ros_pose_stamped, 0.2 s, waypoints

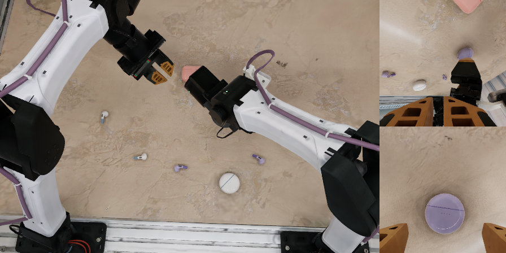R 319 -111 59, 42 -33 -85, -54 -84 7, 65. L 345 77 165, -16 -54 -82, 68 -67 31, 5. Camera 18 16 802, 31 0 -95, 4 -100 1
right_pose: {position: {x: 0.3192, y: -0.1113, z: 0.0586}, orientation: {x: 0.925, y: -0.260, z: 0.255, w: 0.108}}
right_gripper: {position: 0.0646}
left_pose: {position: {x: 0.3449, y: 0.0772, z: 0.1651}, orientation: {x: 0.895, y: 0.332, z: -0.179, w: 0.237}}
left_gripper: {position: 0.0048}

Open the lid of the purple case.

right_pose: {position: {x: 0.3215, y: -0.1151, z: 0.0549}, orientation: {x: 0.873, y: -0.308, z: 0.357, w: 0.126}}
right_gripper: {position: 0.0652}
left_pose: {position: {x: 0.3328, y: 0.0797, z: 0.1610}, orientation: {x: 0.884, y: 0.345, z: -0.218, w: 0.227}}
left_gripper: {position: 0.0000}
